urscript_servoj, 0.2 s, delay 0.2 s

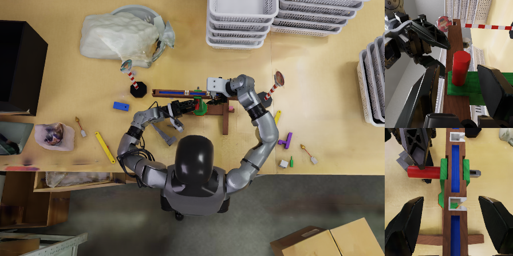R joints -107 -51 64 23 46 33 77, 328 -18 247, -4 67 -74, 100 5 -1, 59. L joints -40 52 -21 2 25 -50 -9, 291 27 225, 33 -94 6, 0 -7 -100, 39. Camera -48 9 1340, 21 2 -98, 10 -100 0
servoj([-1.8613, -0.8945, 1.1241, 0.4007, 0.8081, 0.5734, 1.3486]) # right
rq_move(72) # right
servoj([-0.6970, 0.9087, -0.3611, 0.0344, 0.4346, -0.8802, -0.1570]) # left
rq_move(132) # left

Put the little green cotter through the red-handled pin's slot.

servoj([-1.9192, -1.0667, 1.1743, 0.4393, 0.7883, 0.4747, 1.5883]) # right
rq_move(68) # right
rq_move(129) # left
